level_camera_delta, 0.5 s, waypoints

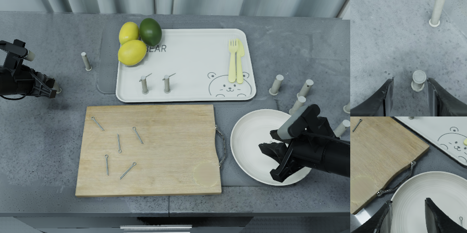R 186 569 278, -54 67 51, 68 -1 73, 31. L -333 645 489, 27 76 59, 90 2 -44, 29. Camera 705, 0 86 51, 100 1 0

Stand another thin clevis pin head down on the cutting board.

R500500500500500500501 L509519508499500498501
